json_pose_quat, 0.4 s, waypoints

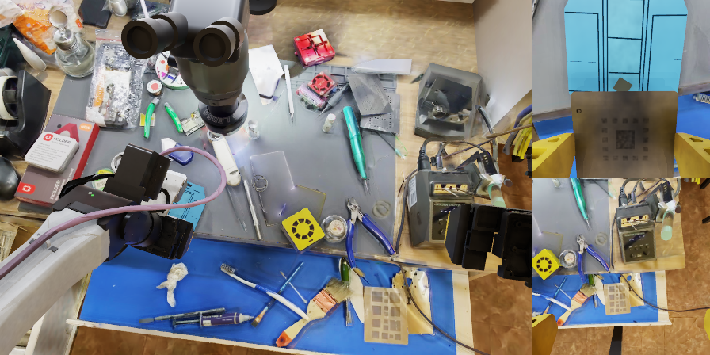R 275 -278 313, 46 -1 -89, -1 -100 0, 94. L 293 173 49, 19 -2 -98, -19 -98 -1, 64. Camera 128 -30 761, 37 5 -93, 12 -99 0
{"right": {"position": [0.275, -0.278, 0.313], "rotation": [0.002, 0.971, -0.002, 0.239], "gripper": 0.094}, "left": {"position": [0.293, 0.173, 0.049], "rotation": [0.002, 0.991, -0.095, 0.096], "gripper": 0.064}}

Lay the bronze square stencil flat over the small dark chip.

{"left": {"position": [0.299, 0.173, 0.064], "rotation": [0.013, 0.987, -0.100, 0.127], "gripper": 0.058}}
